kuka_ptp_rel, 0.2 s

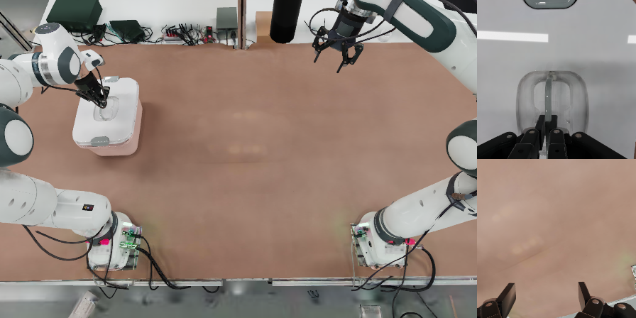R joints 21 -4 0 -97 17 86 50, 440 -261 454, -24 21 -95, -46 -88 -8, 73. L joints -6 -8 11 -136 1 127 2, 467 576 215, -4 -2 -100, 6 -100 1, 7. Camera -201 23 1144, 41 0 -91, 0 -100 0

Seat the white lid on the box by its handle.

R: GRIP(72.7)
L: PTP_REL {A1 -0.02, A2 0.68, A3 0.05, A4 -0.36, A5 -0.22, A6 0.97, A7 0.20}
L: GRIP(0.0)
